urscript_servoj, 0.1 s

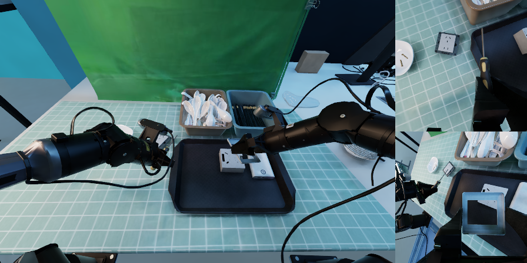R joints 16 77 -50 40 45 -23, 277 -115 173, 29 55 -78, 35 -82 -45, 87. L joints -33 78 -43 10 32 -18, 276 149 114, 44 -16 -89, -36 -93 -1, 22. Camera 16 32 521, 68 -1 -73, 1 -100 2
servoj([0.2812, 1.3431, -0.8789, 0.6960, 0.7911, -0.4030]) # right
rq_move(32) # right
servoj([-0.5698, 1.3552, -0.7505, 0.1768, 0.5505, -0.3180]) # left
rq_move(199) # left

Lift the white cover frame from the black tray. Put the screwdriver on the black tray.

servoj([0.2599, 1.2911, -0.8754, 0.7498, 0.8219, -0.2831]) # right
rq_move(50) # right
servoj([-0.7170, 1.4513, -0.8063, 0.3368, 0.5271, -0.5873]) # left
rq_move(216) # left
